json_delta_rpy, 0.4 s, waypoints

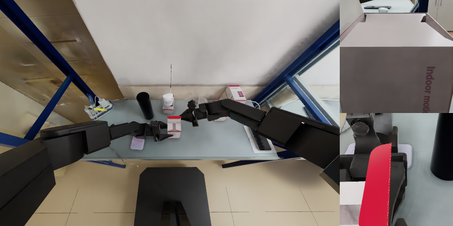R 480 -23 138, -2 93 -38, 100 1 -3, 0. L 438 16 63, 0 -100 -1, -100 0 0, 47. Base. Camera 220 26 627, 51 -1 -86, -1 -100 0

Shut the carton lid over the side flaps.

{"right": {"position": {"x": -22.3, "y": -0.8, "z": 23.7}, "rotation": {"roll": 0.6, "pitch": -1.7, "yaw": -0.3}}, "left": {"position": {"x": -2.0, "y": 1.2, "z": -1.9}, "rotation": {"roll": 0.4, "pitch": 0.0, "yaw": 0.0}, "grip": 0.45}}
